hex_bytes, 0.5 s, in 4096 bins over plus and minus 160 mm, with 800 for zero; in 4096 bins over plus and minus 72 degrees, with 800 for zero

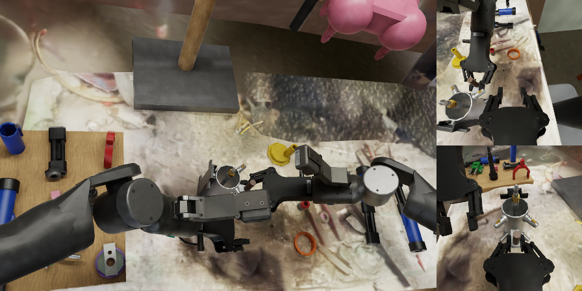R 244 648 254, -86 50 8, 9 -1 100, 18. L 224 607 161, 82 57 8, 6 6 -100, 38. Camera 707, 25 85 46, 96 -28 0

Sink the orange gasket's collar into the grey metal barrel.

800800800800800800FFF91187BD628B085D751781
